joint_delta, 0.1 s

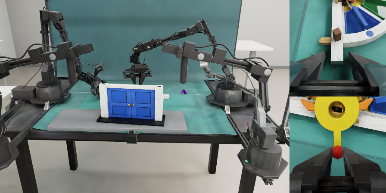R joints -10 30 -10 1 70 -115, 74 8 44, -3 -2 -100, -26 97 -1, 14. L joints 4 4 71 3 -42 0, 17 143 14, 3 -82 -57, -100 -3 -1, 37. Camera -1175 -92 477, 93 4 -36, 5 -100 0

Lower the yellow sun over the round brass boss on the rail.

R500504508501490500486 L500500500500500500501
